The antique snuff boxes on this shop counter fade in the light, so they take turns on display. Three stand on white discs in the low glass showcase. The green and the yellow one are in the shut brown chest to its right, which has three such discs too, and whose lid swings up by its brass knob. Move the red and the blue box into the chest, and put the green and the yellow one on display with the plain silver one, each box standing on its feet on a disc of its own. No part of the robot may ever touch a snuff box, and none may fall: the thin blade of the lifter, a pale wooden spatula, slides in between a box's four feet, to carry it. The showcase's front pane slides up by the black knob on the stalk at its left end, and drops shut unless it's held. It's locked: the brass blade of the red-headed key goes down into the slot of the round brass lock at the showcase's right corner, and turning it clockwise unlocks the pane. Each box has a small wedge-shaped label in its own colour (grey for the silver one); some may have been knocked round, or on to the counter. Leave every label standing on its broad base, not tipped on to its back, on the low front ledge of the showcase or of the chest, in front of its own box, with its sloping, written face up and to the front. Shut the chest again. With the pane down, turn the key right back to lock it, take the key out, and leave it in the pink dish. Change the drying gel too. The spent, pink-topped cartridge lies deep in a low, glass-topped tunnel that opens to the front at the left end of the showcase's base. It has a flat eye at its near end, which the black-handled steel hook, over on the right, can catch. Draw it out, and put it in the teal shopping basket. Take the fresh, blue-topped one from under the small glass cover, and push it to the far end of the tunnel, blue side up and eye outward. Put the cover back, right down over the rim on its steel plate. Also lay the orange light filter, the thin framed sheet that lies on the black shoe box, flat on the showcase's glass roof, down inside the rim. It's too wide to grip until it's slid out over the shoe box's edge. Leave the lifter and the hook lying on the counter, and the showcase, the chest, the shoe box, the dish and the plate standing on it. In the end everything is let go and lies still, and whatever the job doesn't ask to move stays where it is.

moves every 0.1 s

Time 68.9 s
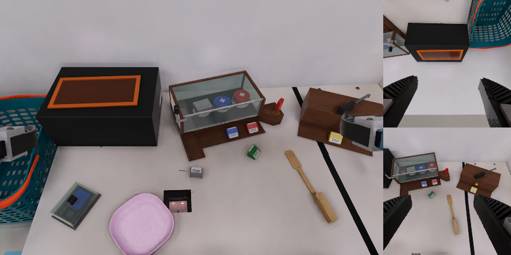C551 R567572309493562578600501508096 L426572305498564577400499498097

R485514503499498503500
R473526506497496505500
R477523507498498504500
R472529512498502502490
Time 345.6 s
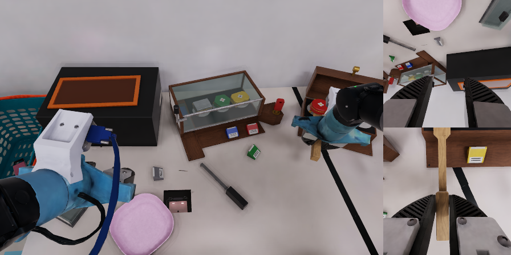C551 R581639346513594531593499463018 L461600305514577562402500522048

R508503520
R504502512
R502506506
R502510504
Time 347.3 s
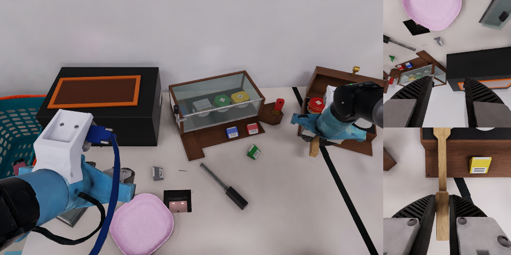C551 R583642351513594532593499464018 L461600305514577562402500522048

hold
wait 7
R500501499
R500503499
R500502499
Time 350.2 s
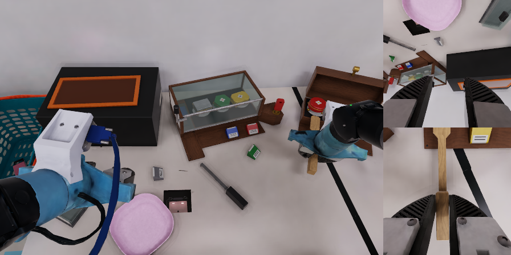C551 R578642338512594531593500463018 L461600305514577562402500522048

R499495498
R500495499
R500495499
R500495499
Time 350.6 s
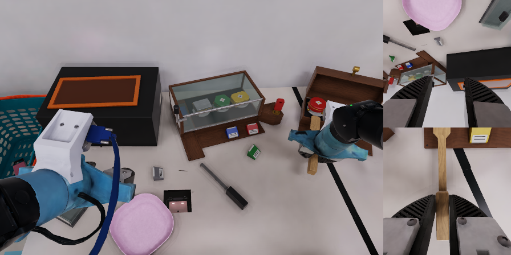C551 R578642337513594531593500463018 L461600305514577562402500522048

R500496499
R500498500
hold
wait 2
R497495486
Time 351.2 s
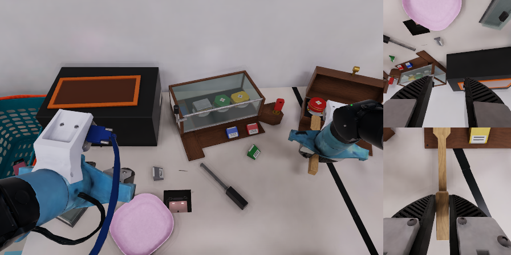C551 R578641337513594531593499463018 L461600305514577562402500522048

R494491472500501501490
R505496455499514501490
R518503444498526501490
R532511443498537501490
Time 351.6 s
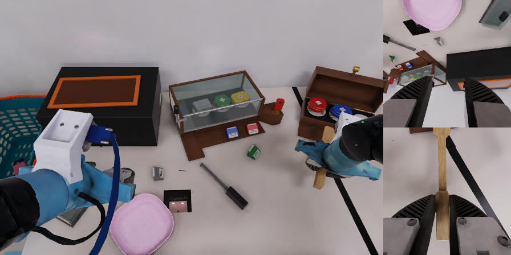C551 R579639323517594529586500449018 L461600305514577562402500522048

R539515446498542500490
R536523458499538500490
R531529467499532500490
R518530481500519500490
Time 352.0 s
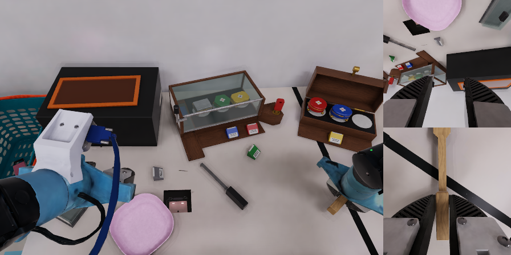C551 R590646309527594519559499419018 L461600305514577562402500522048

R508528493501509500490
R503519500
R501511501
R501506500
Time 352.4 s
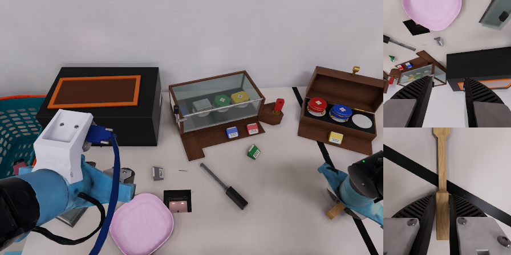C551 R591651309529594519555500417018 L461600305514577562402500522048

R501505499
R501505498
R501505498
R501504498
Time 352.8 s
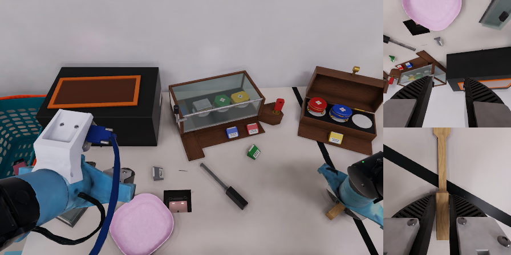C551 R591651309528594519555500417018 L461600305514577562402500522048

R500502499
hold
hold
R500501500500500500517
R500501500500500500517
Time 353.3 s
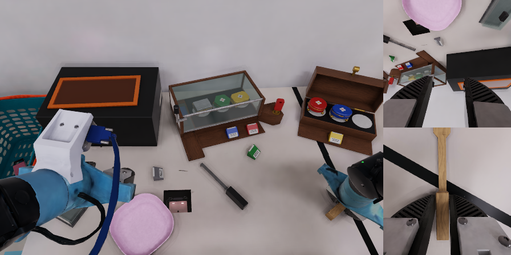C551 R591652309528594518555500417025 L461600305514577562402500522048

R500500500500500500514
hold
hold
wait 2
R497485498
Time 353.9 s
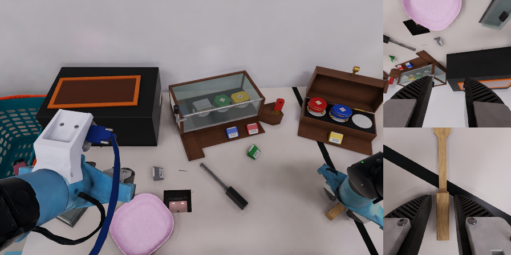C551 R591652309528594519555500417033 L461600305514577562402500522048

R493469497500498500500
R473461501500486500505
R453461506501473501505
R439472510501462502507
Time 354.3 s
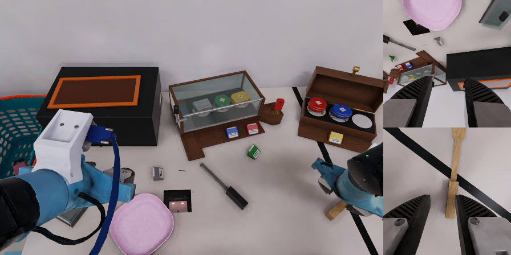C551 R582642310525594524569500428038 L461600305514577562402500522048

R434480511501458502505
R432484512501456502507
R430485513502455502505
R429485514503454502506
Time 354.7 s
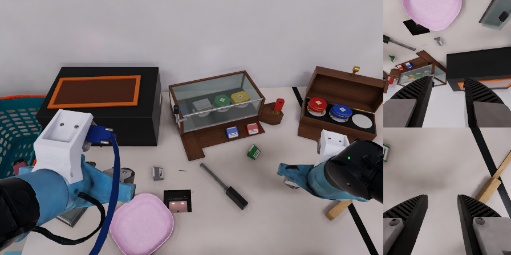C551 R562637313511594533595500469046 L461600305514577562402500522048

R428487514503454502500
R427488515503454503500
R426489515502454503500
R425491514503453503505
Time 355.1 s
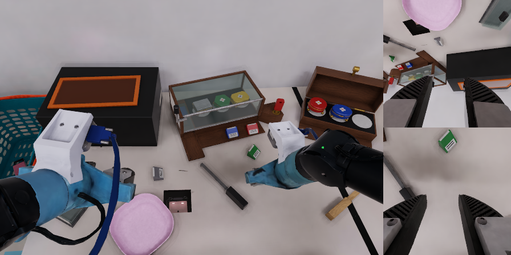C551 R541635318493594534598501519049 L461600305514577562402500522048

R425493514503453503505
R425495513503453503505
R425495513503453504500
R425497512503453504500
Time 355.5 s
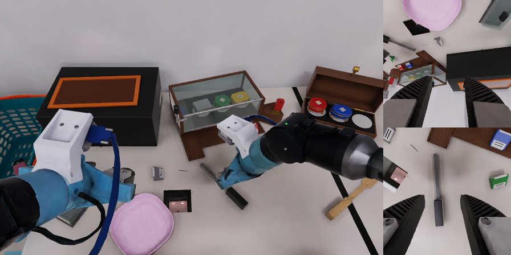C551 R520636322476594525575501566054 L461600305514577562402500522048

R425498512504453504500
R425499512504453504500
R427499510503453503500
R429499507502454503500
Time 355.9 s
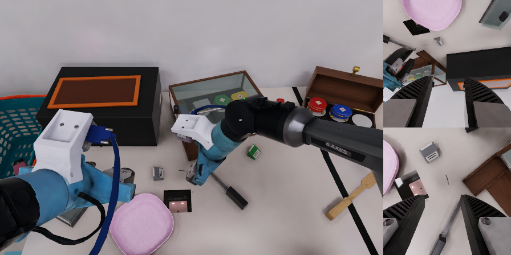C551 R498638328464593512533500594054 L461600305514577562402500522048

R430499505502454502500
R441498503501461503500
R451497501501467502500
R470495497500480502500
